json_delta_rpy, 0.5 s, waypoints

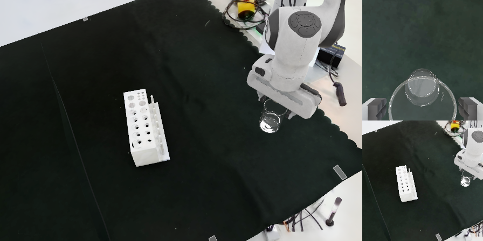R 304 332 102, 0 0 -100, 32 -95 0, 78. Camera 762 692 756, -23 -55 -80, -89 45 -5

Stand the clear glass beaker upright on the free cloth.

{"arm": {"position": {"x": 0.3, "y": 1.0, "z": -22.5}, "rotation": {"roll": 0.1, "pitch": -0.1, "yaw": 0.0}}}
